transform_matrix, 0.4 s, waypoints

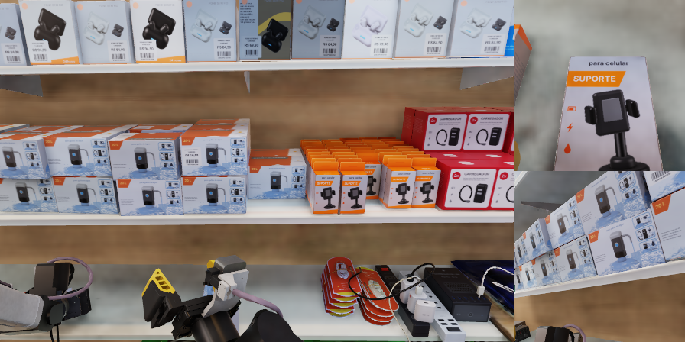R 145 -53 280, 72 51 47, 66 -71 -23, 94. L 385 342 31, 76 44 -49, 50 -87 -1, 86. Camera -321 -173 577, 96 1 -26, 1 -100 0
right matrix: -0.214 0.659 0.721 0.145 -0.477 -0.715 0.512 -0.053 0.853 -0.235 0.467 0.280; gripper: 0.094
left matrix: 0.425 0.498 0.756 0.385 0.237 -0.867 0.438 0.342 0.874 -0.007 -0.487 0.031; gripper: 0.086

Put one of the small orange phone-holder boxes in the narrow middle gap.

right matrix: -0.214 0.660 0.720 0.144 -0.478 -0.714 0.512 -0.053 0.852 -0.235 0.468 0.280
left matrix: 0.444 0.482 0.755 0.387 0.244 -0.876 0.416 0.341 0.862 -0.001 -0.507 0.022
